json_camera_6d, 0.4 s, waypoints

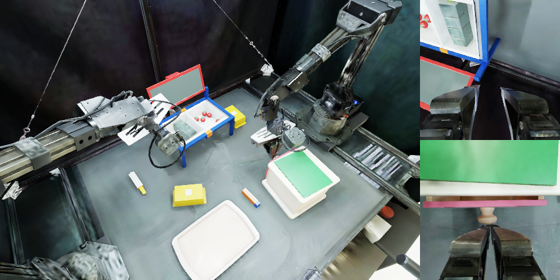R 216 55 773, 17 84 52, -87 38 -32, 0. L -181 -54 662, -12 5 99, -70 70 -12, 27. Camera 681, 0 -65 -76
{"right": {"position": [0.216, 0.055, 0.773], "rotation": [0.459, 0.395, -0.796, -0.871, 0.376, -0.316], "gripper": 0.000}, "left": {"position": [-0.181, -0.054, 0.662], "rotation": [0.705, 0.708, 0.051, -0.699, 0.705, -0.119], "gripper": 0.027}}

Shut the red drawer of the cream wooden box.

{"right": {"position": [0.224, 0.061, 0.765], "rotation": [0.463, 0.393, -0.794, -0.869, 0.375, -0.321], "gripper": 0.000}, "left": {"position": [-0.181, -0.054, 0.663], "rotation": [0.705, 0.707, 0.051, -0.699, 0.706, -0.118], "gripper": 0.026}}
